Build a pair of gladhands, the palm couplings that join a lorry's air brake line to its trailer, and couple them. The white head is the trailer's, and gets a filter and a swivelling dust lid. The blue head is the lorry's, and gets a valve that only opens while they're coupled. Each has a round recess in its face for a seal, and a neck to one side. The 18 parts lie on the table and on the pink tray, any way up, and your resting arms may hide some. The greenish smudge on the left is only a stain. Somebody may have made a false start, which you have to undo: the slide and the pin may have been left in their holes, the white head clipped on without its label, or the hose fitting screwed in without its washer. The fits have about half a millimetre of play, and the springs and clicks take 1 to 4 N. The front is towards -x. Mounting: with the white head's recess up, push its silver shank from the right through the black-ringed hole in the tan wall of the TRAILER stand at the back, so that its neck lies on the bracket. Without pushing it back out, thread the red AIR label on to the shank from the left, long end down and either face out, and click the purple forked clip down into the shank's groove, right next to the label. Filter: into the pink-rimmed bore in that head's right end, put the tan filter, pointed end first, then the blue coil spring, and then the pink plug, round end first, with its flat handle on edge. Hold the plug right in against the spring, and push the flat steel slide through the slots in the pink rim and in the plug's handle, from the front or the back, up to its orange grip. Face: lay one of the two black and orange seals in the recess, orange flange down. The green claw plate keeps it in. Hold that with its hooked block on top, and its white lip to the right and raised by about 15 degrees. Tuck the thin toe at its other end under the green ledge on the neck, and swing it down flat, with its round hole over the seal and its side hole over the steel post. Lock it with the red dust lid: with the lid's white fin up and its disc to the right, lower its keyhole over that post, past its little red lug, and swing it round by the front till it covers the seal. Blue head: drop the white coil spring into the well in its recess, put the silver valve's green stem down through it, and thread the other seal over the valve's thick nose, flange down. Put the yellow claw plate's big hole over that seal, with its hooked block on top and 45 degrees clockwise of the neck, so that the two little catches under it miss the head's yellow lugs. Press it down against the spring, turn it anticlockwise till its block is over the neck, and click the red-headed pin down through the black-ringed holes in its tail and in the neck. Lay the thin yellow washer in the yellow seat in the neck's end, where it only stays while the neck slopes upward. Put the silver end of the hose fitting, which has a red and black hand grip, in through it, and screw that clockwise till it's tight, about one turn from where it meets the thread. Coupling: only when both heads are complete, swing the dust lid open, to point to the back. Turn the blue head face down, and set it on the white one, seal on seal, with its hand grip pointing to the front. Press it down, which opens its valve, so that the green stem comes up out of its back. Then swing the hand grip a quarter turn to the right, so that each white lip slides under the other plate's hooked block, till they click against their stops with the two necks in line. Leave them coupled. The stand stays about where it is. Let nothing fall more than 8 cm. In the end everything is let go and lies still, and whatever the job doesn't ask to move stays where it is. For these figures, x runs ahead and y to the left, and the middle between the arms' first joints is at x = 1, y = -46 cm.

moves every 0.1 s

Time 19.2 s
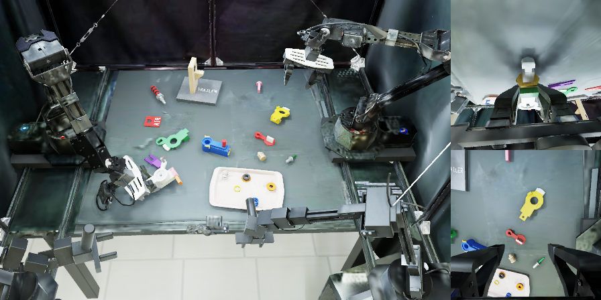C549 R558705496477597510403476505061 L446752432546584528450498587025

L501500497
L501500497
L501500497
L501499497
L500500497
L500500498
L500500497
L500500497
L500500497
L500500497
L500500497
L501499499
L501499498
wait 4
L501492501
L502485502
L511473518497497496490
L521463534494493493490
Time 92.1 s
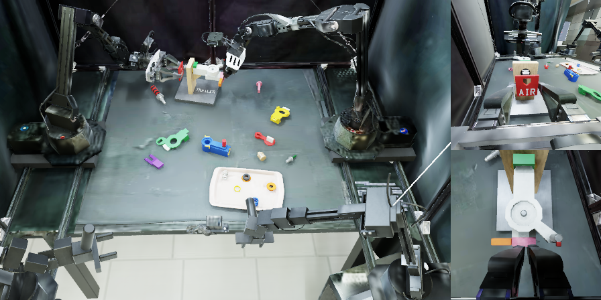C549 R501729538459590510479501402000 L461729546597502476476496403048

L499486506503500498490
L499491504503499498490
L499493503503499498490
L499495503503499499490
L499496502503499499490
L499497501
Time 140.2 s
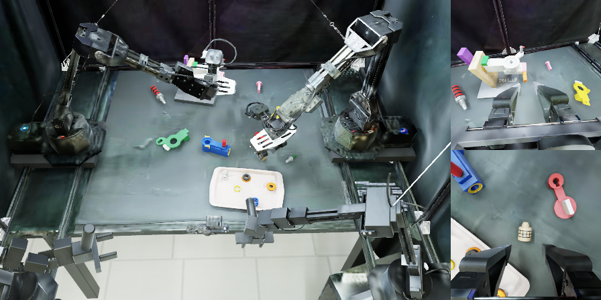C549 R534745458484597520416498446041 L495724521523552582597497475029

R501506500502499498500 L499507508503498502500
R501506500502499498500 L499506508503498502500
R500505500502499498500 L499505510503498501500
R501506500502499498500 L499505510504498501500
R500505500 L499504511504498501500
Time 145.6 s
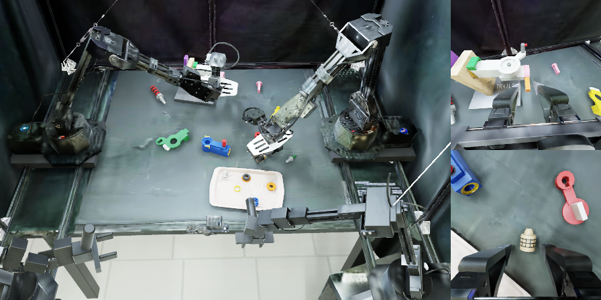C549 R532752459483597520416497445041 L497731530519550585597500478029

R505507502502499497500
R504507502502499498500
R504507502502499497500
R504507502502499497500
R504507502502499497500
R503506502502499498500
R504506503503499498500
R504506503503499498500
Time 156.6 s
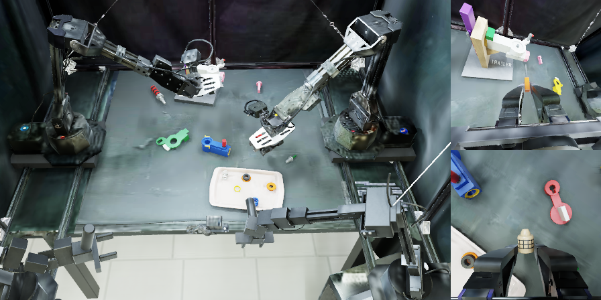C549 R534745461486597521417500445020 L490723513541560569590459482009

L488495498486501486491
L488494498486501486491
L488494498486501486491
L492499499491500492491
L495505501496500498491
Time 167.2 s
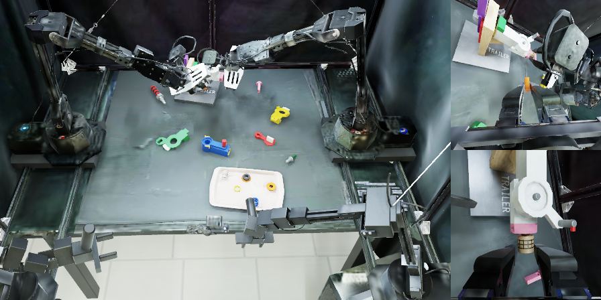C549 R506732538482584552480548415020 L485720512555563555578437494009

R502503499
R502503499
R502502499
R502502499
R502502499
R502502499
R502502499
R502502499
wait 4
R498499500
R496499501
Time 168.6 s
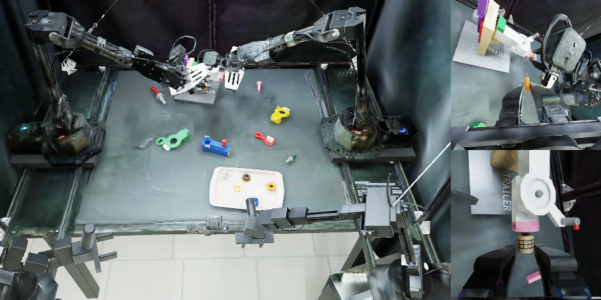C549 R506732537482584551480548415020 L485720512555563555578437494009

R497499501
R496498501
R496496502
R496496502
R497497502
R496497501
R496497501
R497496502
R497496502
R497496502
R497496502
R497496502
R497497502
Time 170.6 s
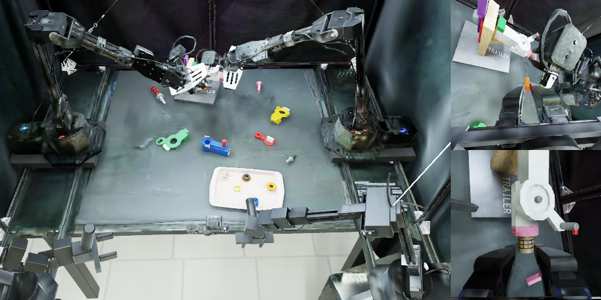C549 R505732538482584552480548415020 L485720512555563555578437494009

R495501501
R495500501
R495501501
R495500501
R495500501
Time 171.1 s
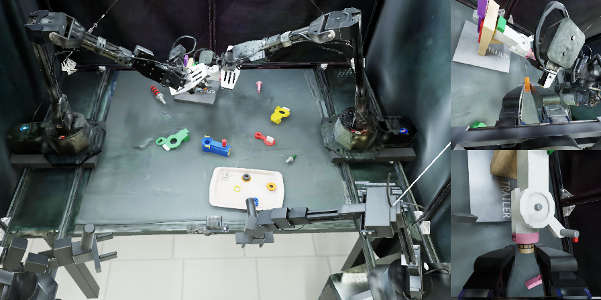C549 R503732538482584552480548415020 L485720512555563555578437494009

R495501500
R495501500
R497500501
R498500500
hold
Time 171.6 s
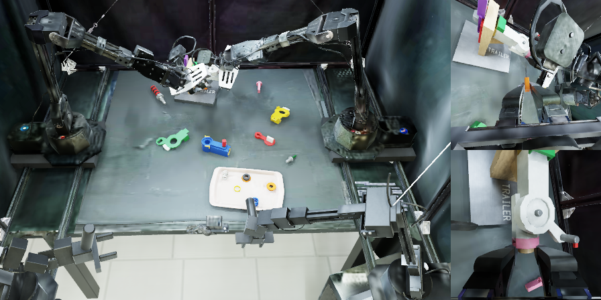C549 R501732539482584552480548415020 L485720512555563555578437494009

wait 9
R500500500501500500514
R500500500501500500512
R500500500500500501510
hold
hold
hold
hold
hold
hold
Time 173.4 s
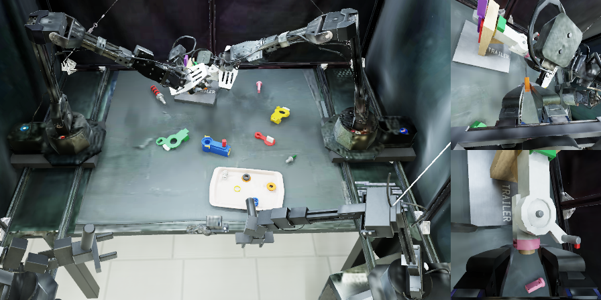C549 R501732539482584552480548415031 L485720512555563555578437494009

hold
R500498499
hold
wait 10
R506500500
R511500499
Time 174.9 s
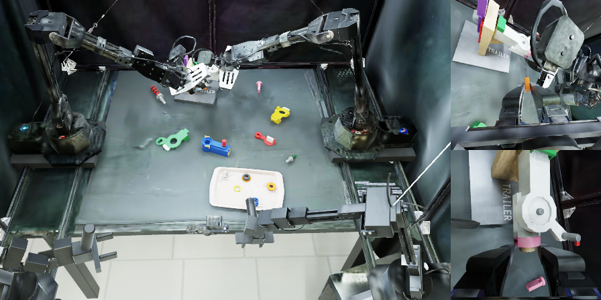C549 R502732538482584552480548415031 L485720512555563555578437494009

R515500498
R516501499
R517500498
R518498497
R521484484498505500511
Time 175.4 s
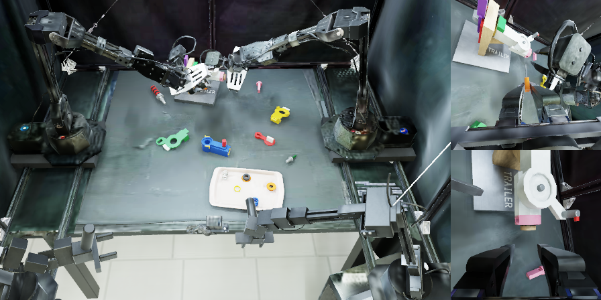C549 R509730535482584552479548415033 L485720512555563555578437494009

R522470471496509500511
R516462458494511501506
R510463451493512501500
R507466448492513501500
R504466447492514501500
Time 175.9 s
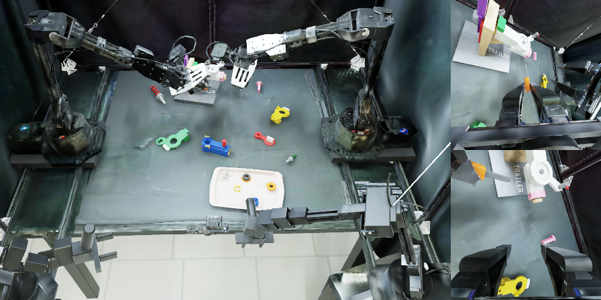C549 R515715516489588546463539416041 L485720512555563555578437494009

R503472453493513501500
R502478458494511501500
R502481463494510501500
R500488477496507501500
R499490475496507501500
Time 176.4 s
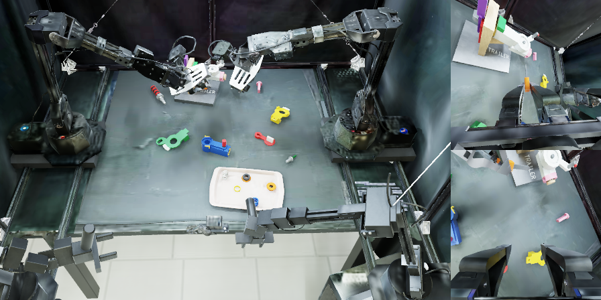C549 R517707499494592540449531420041 L485720512555563555578437494009

R500491470495509501500
R501490462495510501500
R499493473496506501500
R499496473496506500500
R500497470495509501500
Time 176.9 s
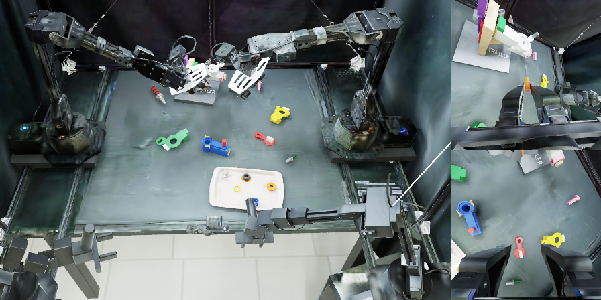C549 R519703485497594534438525426041 L485720512555563555578437494009

R501498461495510501500
R499499471497506500500
R499503472496506500500
R499508469495509500500
R500510461494510499500
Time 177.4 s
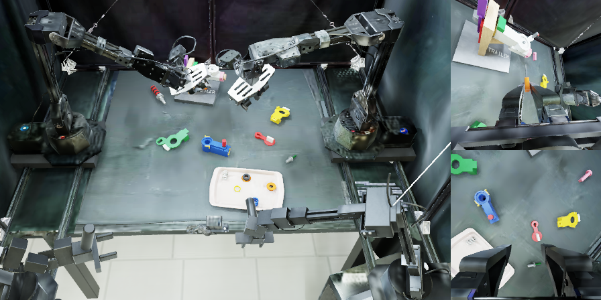C549 R520703471498596526427517434041 L485720512555563555578437494009

R498509471497506499500
R499512472497506499500
R499515469496508499500
R499518462495509499500
R498514473497505499500
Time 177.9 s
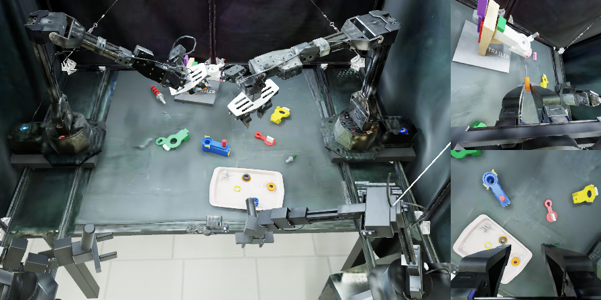C549 R521706456500598520420512442041 L485720512555563555578437494009

R498516474497505500500
R499520471496508500500
R500525464495509499500
R501521474497505498500
R502523477498505498500
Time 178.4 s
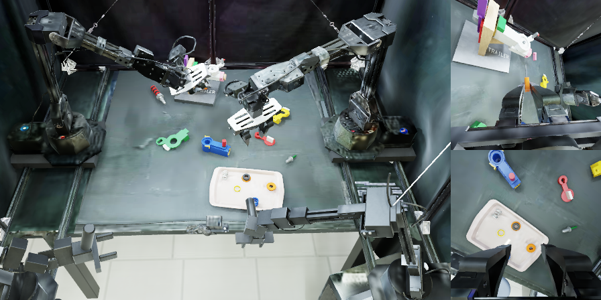C549 R521711444499599513413506451041 L485720512555563555578437494009

R502527474497507499500
R503532468496508498500
R503525477498504498500
R504527479498505498500
R503531476498506498500
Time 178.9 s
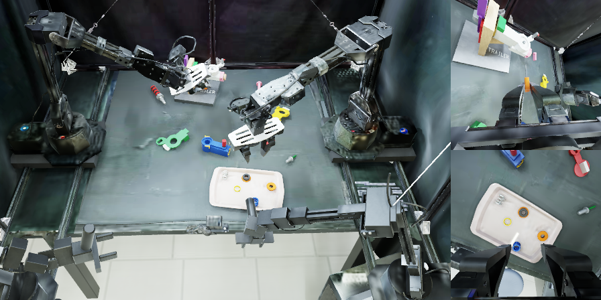C549 R522719432499600507408502460041 L485720512555563555578437494009

R504536471497507498500
R504528479498504498500
R503530482499504498500
R502533483499505498500
R503534483499505498500
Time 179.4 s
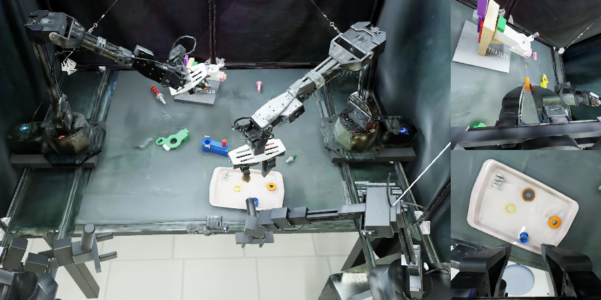C549 R523729422499600502405499469041 L485720512555563555578437494009

R504530484499504498500
R503523491
R502522495
R502522498501501498500
R503522499
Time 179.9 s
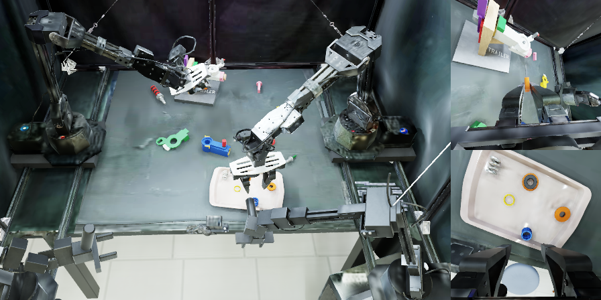C549 R523736418498600500404498472041 L485720512555563555578437494009

R503520499
R503519500
R502518500501501497500
R503518500
R502518500
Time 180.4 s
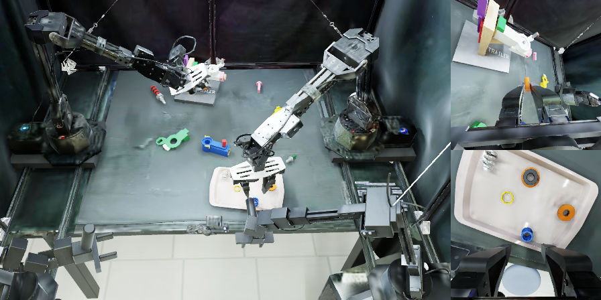C549 R523740416498600499404498473041 L485720512555563555578437494009

R502515501
R502513501
R503511502
R503510503
R503509503
R502509502
R502509502
R503509503
R502509502
R502509502
R502509502
R502509502
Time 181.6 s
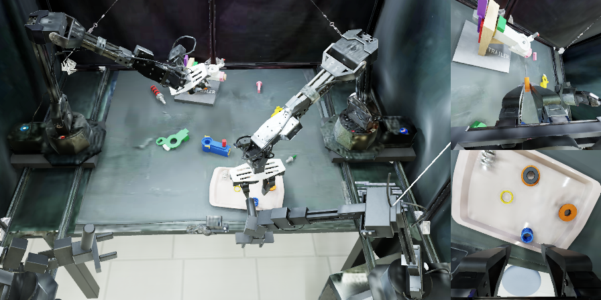C549 R523741416499600499404499473041 L485720512555563555578437494009

R502509502
R502506502
R501504501
R501503502
R501502501
R501502501
R501502501
R501502501
R501502501
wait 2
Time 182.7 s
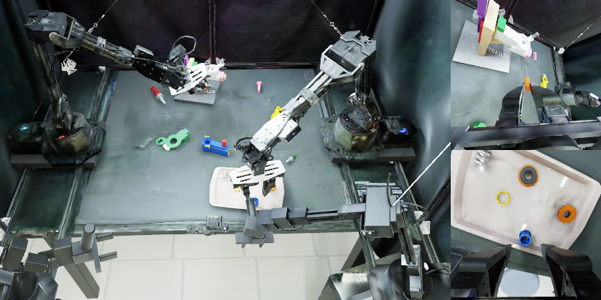C549 R524743417500600500404501473041 L485720512555563555578437494009

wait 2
R500506501
R500510501
R499512501
R499507500
R499506500
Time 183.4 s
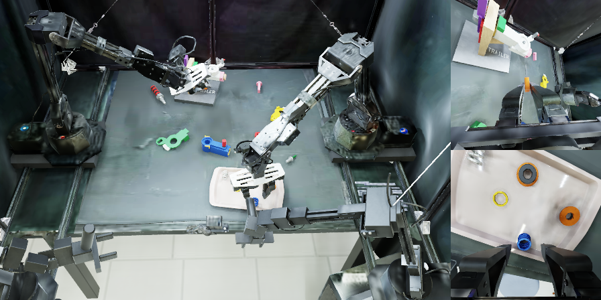C549 R524747417501600500404501473041 L485720512555563555578437494009

R499507500
R499508501
R499508501
R498507501
R499504500
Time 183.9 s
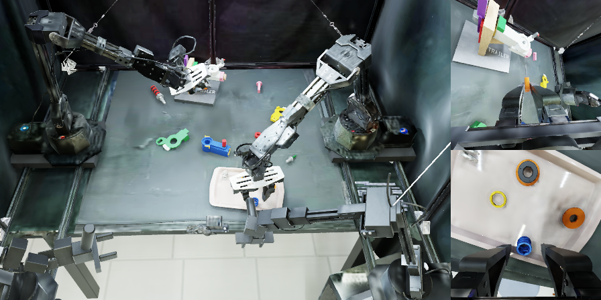C549 R524750417501600500404501473041 L485720512555563555578437494009

R499502500
hold
hold
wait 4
R500500500499500501473
R500500500499500501473
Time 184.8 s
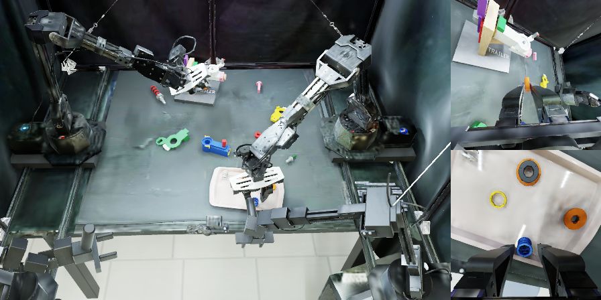C549 R524751417500600500404500473026 L485720512555563555578437494009

R499498500500500501483
R499497500500500500494
R499497500500500500494
R499498500499500500494
R499498499499500500504
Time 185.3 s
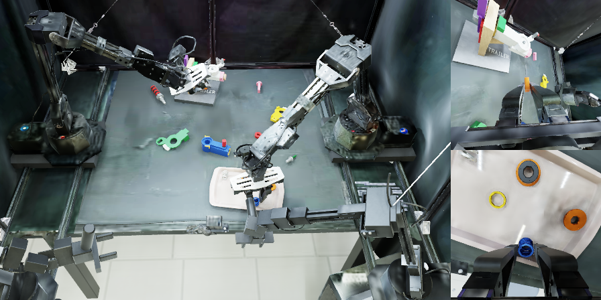C549 R524751417501600500404501473020 L485720512555563555578437494009

R498497499
R499497499
R499497499
R498497499
R498497499
R499498499
R499498500
R499498500
R498497500
R499497499
R499498500
R499498500
R499497499500501501514
R499497499500501501508
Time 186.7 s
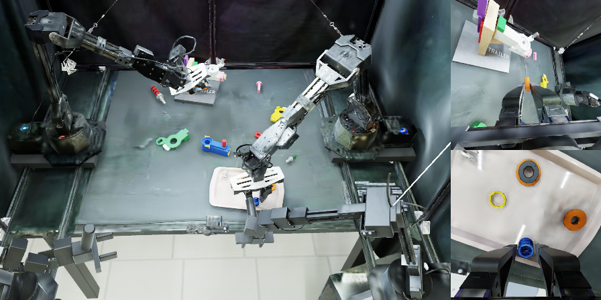C549 R524751417501600500404501472027 L485720512555563555578437494009

R498497500
R499497500
R499497499
R499497499
R499497500
R500497500499501500500
R500497500
R500497500
R500497500
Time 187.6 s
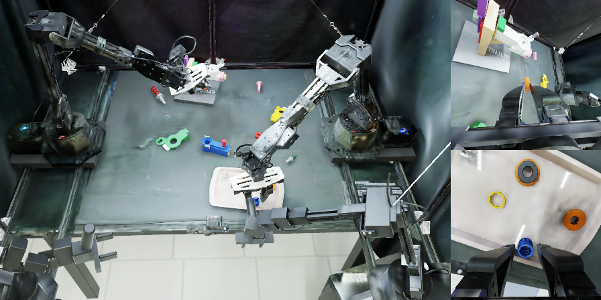C549 R524751417501600500404501473029 L485720512555563555578437494009

R500497500
R499497500
R499496500
R499496500
R498496500
R499496500
R499496500
R499496500
R499496500
R499496500
R499496500
R499496500
R499496500
R499496500
R499496500
R498497500
R499499500
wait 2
R499499500500500500485
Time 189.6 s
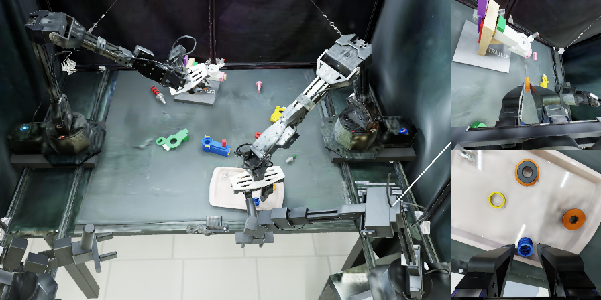C549 R524750417501600500404501473026 L485720512555563555578437494009

R499499500500500500485
R499499500500500500491
R499499500500500500493
R498499499500500500493
R498499499499500500493
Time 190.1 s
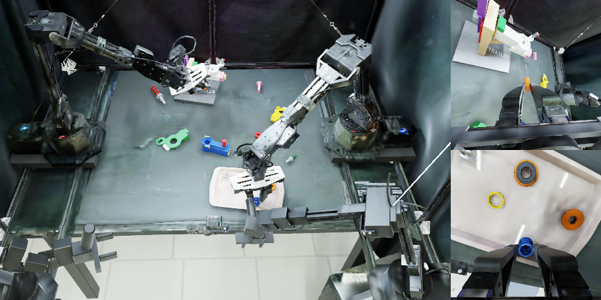C549 R524750417501600500404501473021 L485720512555563555578437494009

R498499499
R498499499
R498499499
R498499499
R498499499
R498499499
hold
R498499499
R498499500
hold
hold
R499499499
R499499499
hold
R498499499
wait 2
R499492501
R499484502500500502490
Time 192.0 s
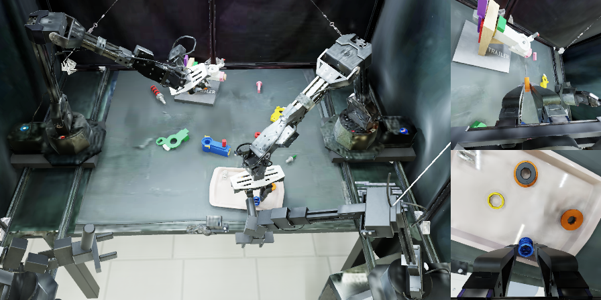C549 R524749417501600500404501473021 L485720512555563555578437494009

R499478513499500506490
R499476525497500511504
R500477534497500512500
R498485539497500514490
R497494541497499515490
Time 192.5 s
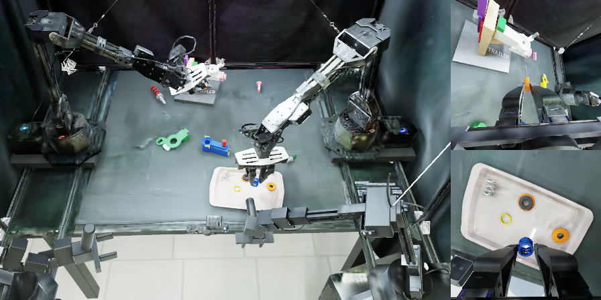C549 R523739429484599495405483473021 L485720512555563555578437494009

R497500538498499514504
R496502539498500515500
R497503539498499516490
R497503534499499514490
R497503535499499515504
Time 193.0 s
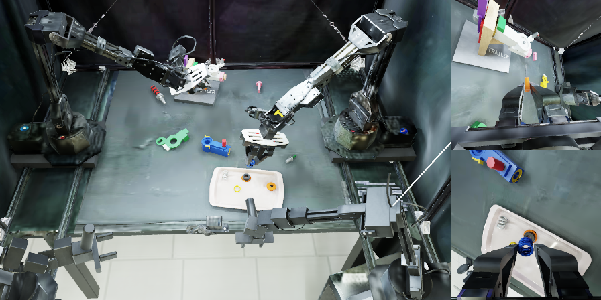C549 R521738445460591492412459474021 L485720512555563555578437494009

R497503537499499516500
R498503531499499513500
R498503532500499514490
R497502535500499517490
R498502528500499513504
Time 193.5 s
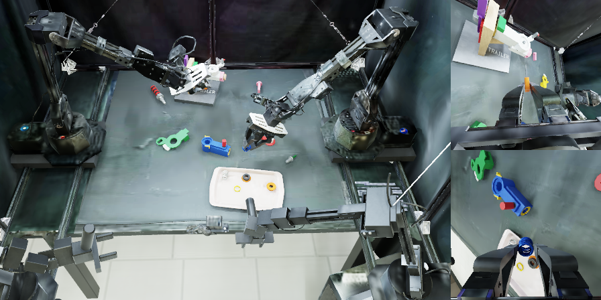C549 R518736460438578491426438475021 L485720512555563555578437494009

R497501529500500513500
R496499530501499516490
R497500525501500513490
R496500528500502512504
R494499530500501514500
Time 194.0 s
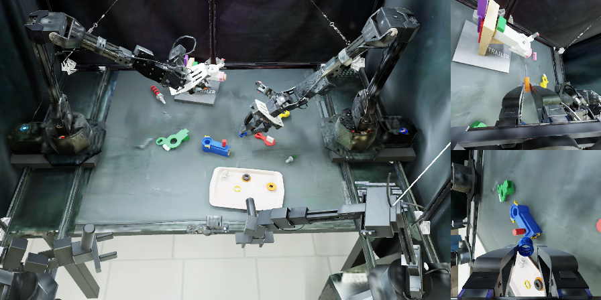C549 R515733473422562492442423474021 L485720512555563555578437494009

R495501528501501512490
R495501529501502511490
R494501529501502512504
R494502531500502512500
R495502534500503511490
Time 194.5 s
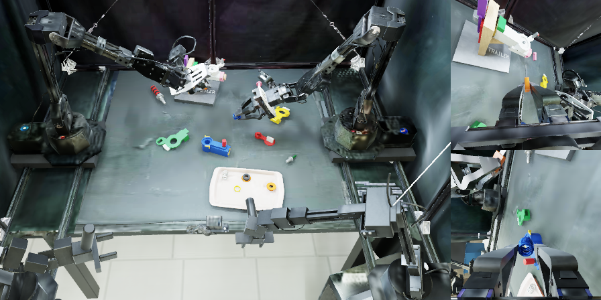C549 R511729488410543497460412474021 L485720512555563555578437494009

R495502535500503511490
R495502538500504512504
R495502525501502508500
R496502526501502508490
R496503530501503509490
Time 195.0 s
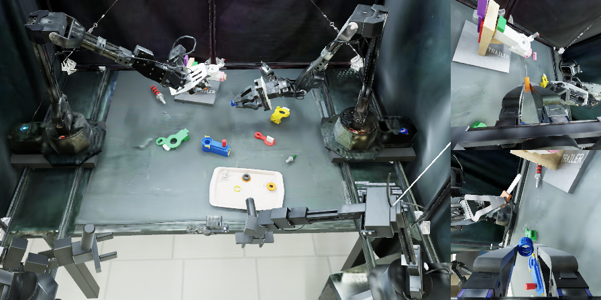C549 R509727501404528502473407474021 L485720512555563555578437494009

R497503540500505511504
R498503530500504508500
R501505529500504507490
R502506532500504508490
R504507540501505510504
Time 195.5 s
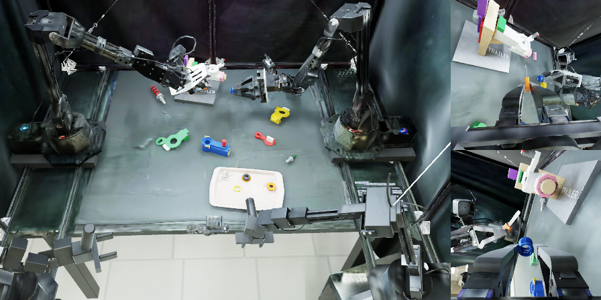C549 R509726515401515508483405475021 L485720512555563555578437494009

R504506531500504507500
R503509529500504506490
R502511532501505507490
R502513539501506508504
R503511529500505505500
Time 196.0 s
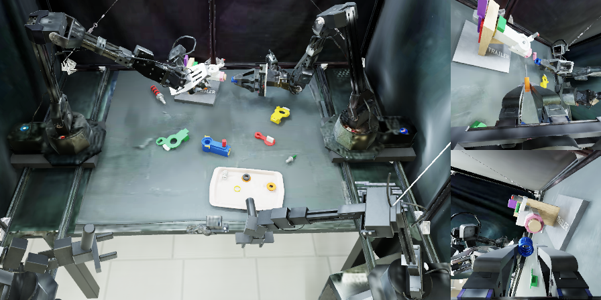C549 R511728532402502517494404474021 L485720512555563555578437494009

R496509519500503503490
R489509512
R490508507499500501504
R495507502
R498507498499500500490
